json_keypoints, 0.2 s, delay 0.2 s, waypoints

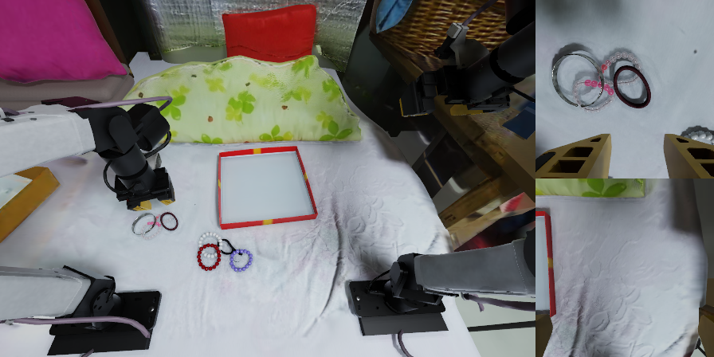R 278 -353 310, 47 0 -88, 1 -100 1, 94. L 209 232 106, 4 2 -100, 27 -96 -1, 32. Camera -75 -1 556, 61 -6 -79, -5 -100 3
{"right": {"points": [221.4, -353.3, 415.3, 277.4, -296.1, 309.3, 279.0, -410.1, 309.9]}, "left": {"points": [204.2, 229.4, 225.8, 215.8, 206.9, 105.6, 201.6, 257.4, 106.2]}}

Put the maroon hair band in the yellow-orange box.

{"left": {"points": [203.4, 217.8, 208.5, 210.4, 198.1, 88.2, 195.6, 240.3, 88.7]}}
